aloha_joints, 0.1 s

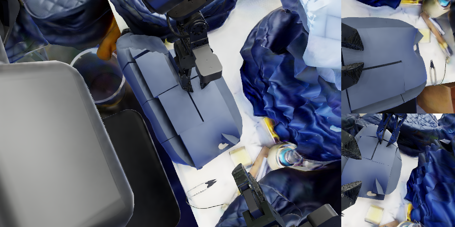R joints -35 -70 56 -115 -108 42 -2, 336 -116 239, 15 72 -67, 35 -68 -65, 41. L joints 90 125 56 -117 43 31 -23, 331 132 150, -3 -40 -92, -100 6 1, 23. Camera 179 -51 1001, 7 16 -98, 92 -38 0
[1.572, 2.188, 0.976, -2.046, 0.750, 0.542, -0.403, 0.25, -0.604, -1.225, 0.978, -2.013, -1.877, 0.727, -0.033, 0.44]

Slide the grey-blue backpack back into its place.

[1.582, 2.208, 0.983, -2.037, 0.762, 0.549, -0.394, 0.25, -0.604, -1.225, 0.978, -2.013, -1.877, 0.727, -0.033, 0.45]
